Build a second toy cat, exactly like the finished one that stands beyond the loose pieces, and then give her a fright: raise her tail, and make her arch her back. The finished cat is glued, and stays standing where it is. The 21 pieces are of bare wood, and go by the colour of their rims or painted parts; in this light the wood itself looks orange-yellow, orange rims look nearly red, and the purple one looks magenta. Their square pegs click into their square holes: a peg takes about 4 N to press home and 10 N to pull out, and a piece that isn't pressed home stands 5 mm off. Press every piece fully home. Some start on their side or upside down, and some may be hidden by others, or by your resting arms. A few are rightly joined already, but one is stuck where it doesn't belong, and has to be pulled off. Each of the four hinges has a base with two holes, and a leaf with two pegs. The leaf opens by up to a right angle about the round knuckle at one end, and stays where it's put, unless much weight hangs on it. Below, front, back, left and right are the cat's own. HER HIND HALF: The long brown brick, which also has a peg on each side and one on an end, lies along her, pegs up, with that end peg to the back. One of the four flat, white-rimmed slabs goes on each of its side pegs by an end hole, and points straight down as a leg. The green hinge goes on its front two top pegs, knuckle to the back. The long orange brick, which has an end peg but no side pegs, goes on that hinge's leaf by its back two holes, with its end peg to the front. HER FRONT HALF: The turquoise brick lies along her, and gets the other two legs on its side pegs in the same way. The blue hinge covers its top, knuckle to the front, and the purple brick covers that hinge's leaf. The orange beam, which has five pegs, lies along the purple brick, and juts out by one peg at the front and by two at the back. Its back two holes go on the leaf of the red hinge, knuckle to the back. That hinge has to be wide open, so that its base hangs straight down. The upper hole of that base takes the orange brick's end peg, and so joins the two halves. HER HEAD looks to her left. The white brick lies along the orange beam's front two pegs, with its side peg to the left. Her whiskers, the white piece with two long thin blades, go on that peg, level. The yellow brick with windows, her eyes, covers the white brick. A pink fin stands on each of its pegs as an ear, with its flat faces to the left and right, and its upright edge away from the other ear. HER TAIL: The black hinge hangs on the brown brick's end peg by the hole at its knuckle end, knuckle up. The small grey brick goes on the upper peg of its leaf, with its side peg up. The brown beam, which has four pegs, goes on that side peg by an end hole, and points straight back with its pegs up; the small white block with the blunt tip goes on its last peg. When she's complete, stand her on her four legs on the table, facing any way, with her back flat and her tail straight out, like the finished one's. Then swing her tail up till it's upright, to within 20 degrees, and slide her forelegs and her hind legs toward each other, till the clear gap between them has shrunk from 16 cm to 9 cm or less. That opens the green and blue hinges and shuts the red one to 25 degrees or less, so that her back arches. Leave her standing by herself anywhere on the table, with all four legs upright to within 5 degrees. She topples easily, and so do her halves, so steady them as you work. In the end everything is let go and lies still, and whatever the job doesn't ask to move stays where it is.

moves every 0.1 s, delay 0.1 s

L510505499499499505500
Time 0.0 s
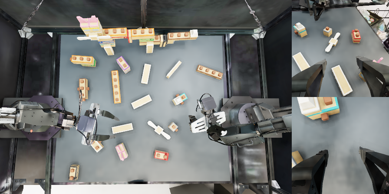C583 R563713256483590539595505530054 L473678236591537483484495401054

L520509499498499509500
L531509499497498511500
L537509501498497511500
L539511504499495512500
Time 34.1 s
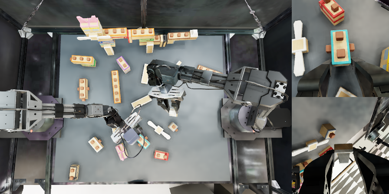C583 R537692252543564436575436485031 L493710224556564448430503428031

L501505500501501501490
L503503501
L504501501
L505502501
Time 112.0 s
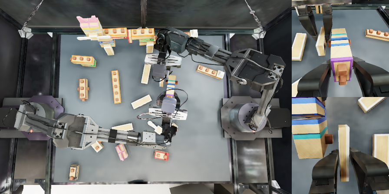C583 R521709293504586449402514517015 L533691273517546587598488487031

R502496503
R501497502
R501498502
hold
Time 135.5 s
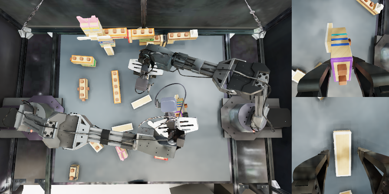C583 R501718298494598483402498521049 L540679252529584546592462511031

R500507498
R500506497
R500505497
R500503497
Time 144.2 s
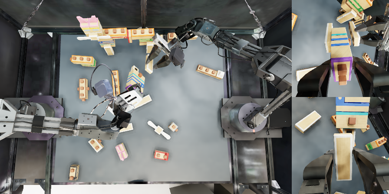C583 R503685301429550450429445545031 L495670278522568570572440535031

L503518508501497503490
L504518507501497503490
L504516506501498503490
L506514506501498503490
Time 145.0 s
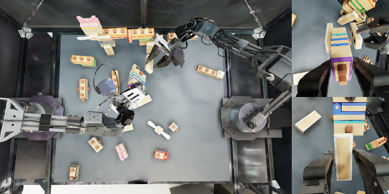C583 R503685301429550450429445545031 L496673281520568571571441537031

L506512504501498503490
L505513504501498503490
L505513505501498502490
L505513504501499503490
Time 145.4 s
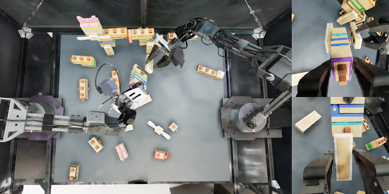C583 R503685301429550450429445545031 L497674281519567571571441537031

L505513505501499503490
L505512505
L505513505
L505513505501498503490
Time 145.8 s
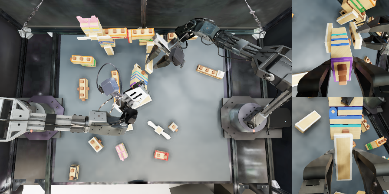C583 R503685301429550450429445545031 L498675282519567571571441538031

L505513504501499503490
L504512503
L503511503
L502511503
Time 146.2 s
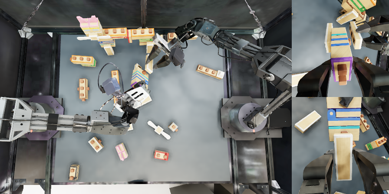C583 R503685301429550450429445545031 L499675282518567572571441538031

L502511503
L502511503
L501508503
L501504502
L500502501
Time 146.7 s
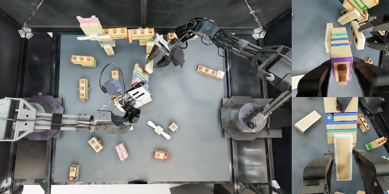C583 R503685301429550450429445545031 L500678283517567572572442538031

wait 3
R500501499500500501490
R500502498500501502490
R500503497
R499503496
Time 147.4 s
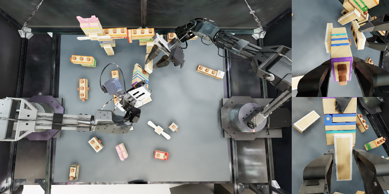C583 R502685301428549450430444545031 L500678283516567572572442538031

R499503496
R500503496
R499504495
R498504494
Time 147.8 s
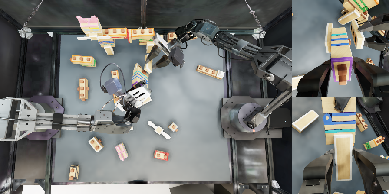C583 R502685302427549451431444546031 L500678283516567572572442538031

R497504494
R498505493
R498505493
R499505494
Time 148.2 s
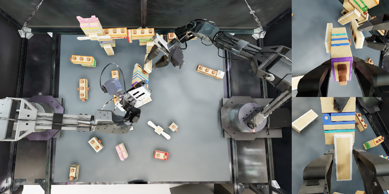C583 R501685302427549452432443546031 L500678283516567572572442538031

R500505494
R500505494
R500505494
R500504495
R500504496
R500503498
hold
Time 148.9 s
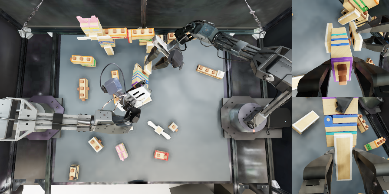C583 R501686300428549451431444545031 L500678283516567572572442538031

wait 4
R499500500
R498501500
R498502499
R497501498
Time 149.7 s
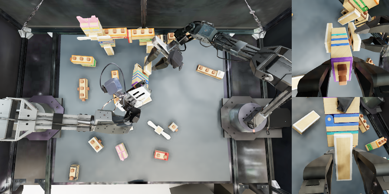C583 R501687300428549451431444546031 L500678283516567572572442538031

R497501499
R497500499
R497501500
R497501500
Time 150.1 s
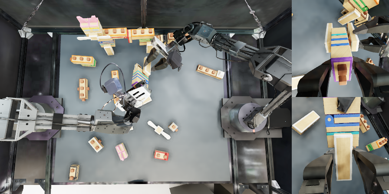C583 R500687299428549451431444546031 L500678283516567572572442538031

R497501499
R497500499
R498499499
hold
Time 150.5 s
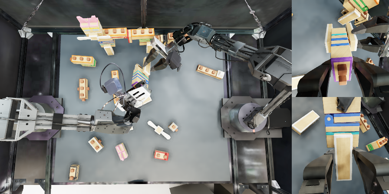C583 R500688299428549451431444546031 L500678283516567572572442538031

R499498499
R499498499
R499498499
hold
R499498500
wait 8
R498501499499500500490
R496503498
R495505497 L502499501
R494505496498500500490 L504497502
R495504497 L505497502
R496504497 L506495503
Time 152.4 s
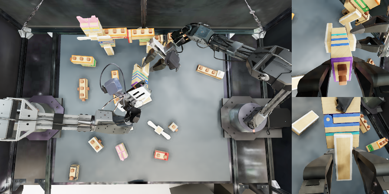C583 R499688299428548450431444546031 L499678283515568572572443539031

R496504496 L508493503
R495504496 L509492504
R494504496 L510490504
R494504495 L510490504502501498490
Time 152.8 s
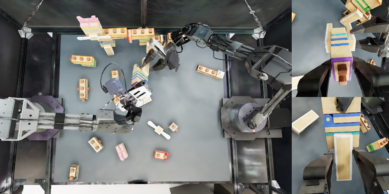C583 R499689299428548450431444546031 L500679283513569572573444540031

R494503494499499501490 L510490503502502497490
R494502493500498501490 L509490503502502497490
R494501493498500500490 L509490503502502497490
R495502493496502499490 L509490503502502497490
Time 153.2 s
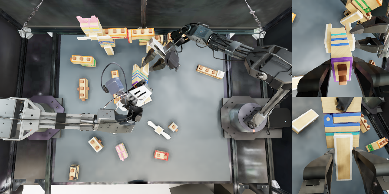C583 R498689300428548450431444545031 L500679284512569572573445541031

R496502493496502499490 L508491502502503497490
R496501493497501499490 L507492502502503497490
R497501493 L507493501502503497490
R497500493 L506493500502503497490
R498500494 L505494500502503497490
R498499494498501499490 L504495500502503497490
R498499494 L503495499502503497490
R499499493499500499490 L502495498501503497490
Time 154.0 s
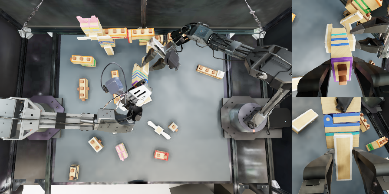C583 R498689300428548451431444546031 L500679284512568572572444540031

R499498493 L502496497501502498490
R500497493 L501496497501502498490
R500497494 L500497497
R500497494 L500496497
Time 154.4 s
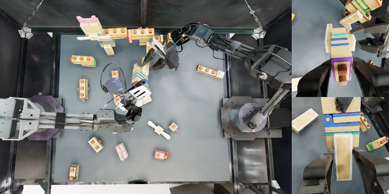C583 R499690300428548451431444547031 L499679284513568572572443540031

R500496494 L500496497
R500496494 L501495498
R500497496 L501496499
R499497497 L500496499
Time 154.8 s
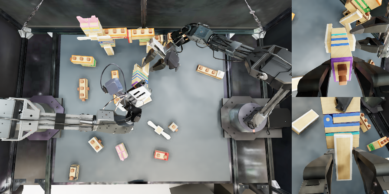C583 R499690300428548450431445547031 L500679283514567572572443539031

R499498497 L500497500
R499499497 L500497500
R499499498 L501498501
hold
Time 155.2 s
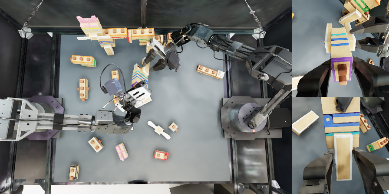C583 R499689299428548450431445547031 L499679283515567572572442538031

hold
R498502498500498501490 L502498502
R496503498500496502490 L504496502
R494504497500496502490 L505495503
R493506498499497502490 L507493504
R494506498499497502490 L507494504
R494506498 L507494505
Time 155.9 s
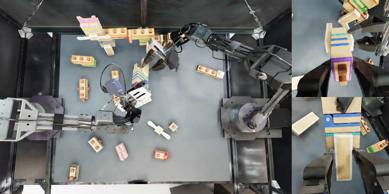C583 R498689298428546448431444545031 L500678283515567572573443538031

R494507498 L508494505
R494507498500498501490 L510493506
R494507497501497501490 L509494506
R495506498502496502490 L509494506
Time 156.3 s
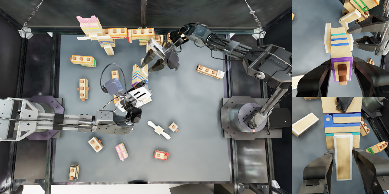C583 R498689298428545447431443545031 L500678283514568572573444539031

R495506498502496501490 L510494505
R495506497501497500490 L510494505
R496507496498500499490 L509494505
R496507496496502498490 L509494505
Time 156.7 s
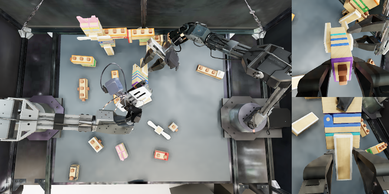C583 R497689298429545446431442543031 L500678283514568572573444539031

R496507496496502498490 L509494505
R496507496497501498490 L509494505
R497506497 L508495505
R498505497499500499490 L507496504
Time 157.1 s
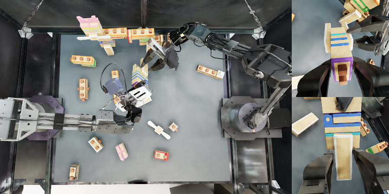C583 R497689299428545447431443545031 L500678283514568572573444539031

R498504497500500499490 L507497503
R499503498 L506497503
R500502497501500499490 L505498502
R500502498 L504498502
R500501499 L503498503
R500500499502500499490 L502499502
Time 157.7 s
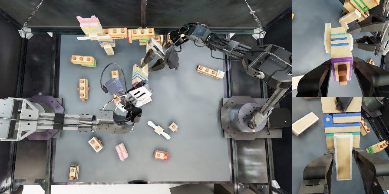C583 R498689299428545447431444545031 L500678283514568572573444539031

R501499499 L501500501
R502499499502501499490 L500500500
R502498499 L499501499
R501498500
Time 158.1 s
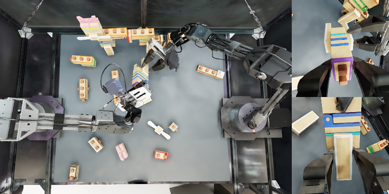C583 R498689299428547449431444545031 L500678283516567573573442538031

hold
hold
hold
hold
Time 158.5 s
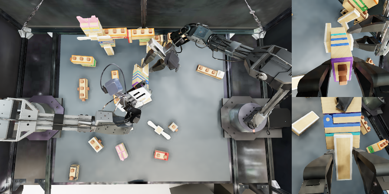C583 R498689299428547449431444545031 L500678283516567573572442537031

hold
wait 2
R501500501500500500519
R501500501500500500519
R501500501500500500516
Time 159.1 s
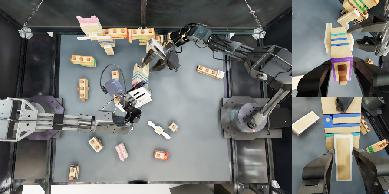C583 R498688298429547448431443544039 L500678283516567573572442538031

R503502506
R504503508
R503502507
R503502506
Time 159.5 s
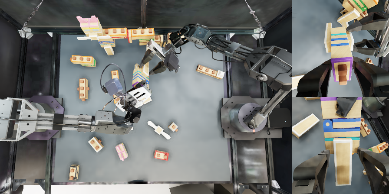C583 R498688297429547448430443544048 L500678283516567573572441538031

R506499506
R510496506
R513493506500501499500
R510493504
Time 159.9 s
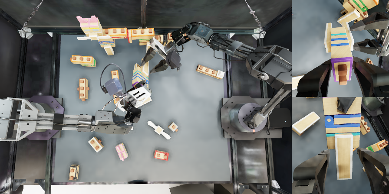C583 R500688299429547449431444545048 L500678283516567573572442538031

R511494502 L500501502498499500490
R513494500500501500500 L500501503496497500490
R515492501 L501500505495496499490
R516492502500502500500 L502498506495495499490
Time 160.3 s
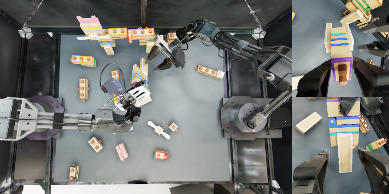C583 R504685300428548450431444546048 L499679284514569571571443541031

R516493499 L503498506496495498490
R516494497499502499500 L504498505496496498490
R516494496 L505500504495496499490
R516494496499502499500 L505500505495496499490
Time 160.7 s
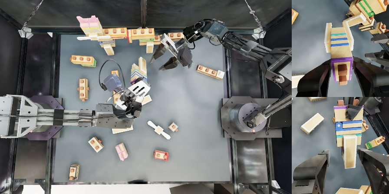C583 R509682300427548451432444548048 L499678286511573568568445548031

R514496497 L505501504496496499490
R514496496499502499500 L505503504495496499490
R515497495499502499500 L505502504494496499490
R516497494499503499500 L505502505494495499490
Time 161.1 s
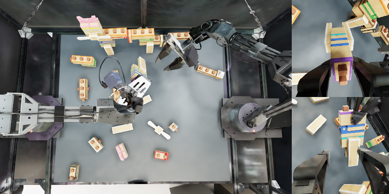C583 R514680299426548452433445550048 L499678288508576564564447555031

R516497494499503499500 L505502506494495499490
R511499495 L505503504495496499490
R511499496 L506502504494496499490
R513500494499502499500 L507501505492495498490
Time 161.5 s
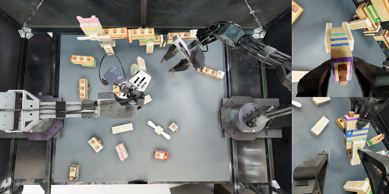C583 R519678298425548454434446552048 L499678290506580559560450562031

R515499492499503499500 L507500506491494497490
R513500494 L506501506493495498490
R507502497 L508499507490494497490
R503503499 L510499508486492496490
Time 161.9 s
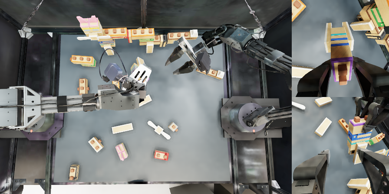C583 R523677296424548456435446553048 L499677293504586552555455571031

R501504499 L511497510484491494490
R501503499 L511497510484491494490
R501503500 L510497507488494495490
R501504500 L511498504488495495490
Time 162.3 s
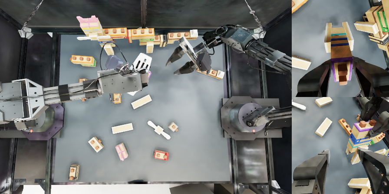C583 R523677296424548456435446554048 L501676298504593536544466583031

R500503500 L511497504488495495490
R500503500 L510497505488495495490
R500503499 L510498506488496495490
R500502499 L510499505488496495490
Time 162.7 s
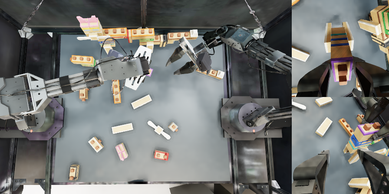C583 R523677296424548456435446554048 L502675300506597524538476589031

L509499504489497495490
L508499502492498496490
L508500502493498496490
L508501501492498496490
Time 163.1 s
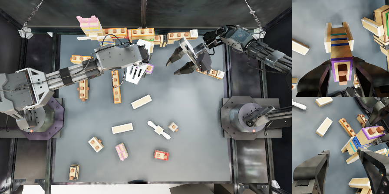C583 R523678296424548456435446554048 L503675302510599513533485593031

L509501502491498496490
L508501503493498496490
L507501502495498497490
L507502501495499497490
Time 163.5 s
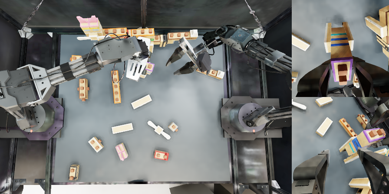C583 R523678296424548456435447554048 L503676304512599505531491595031

L508502500495499497490
L507502502495499497490
L507502501496499497490
L507502501496499497490
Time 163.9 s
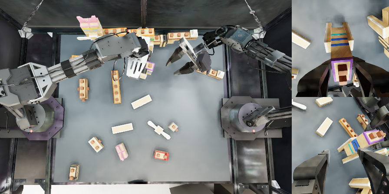C583 R523678296424548456435447554048 L504677304514599500530495595031

L507503500496499497490
L507503501497499497490
L506504501497499497490
L506505500497499498490
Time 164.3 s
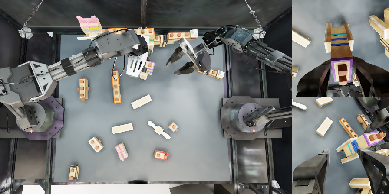C583 R523678296424548456435447554048 L504678305515599497529498596031

L505506499496499498490
L505505499497499498490
L504504499
L504504498
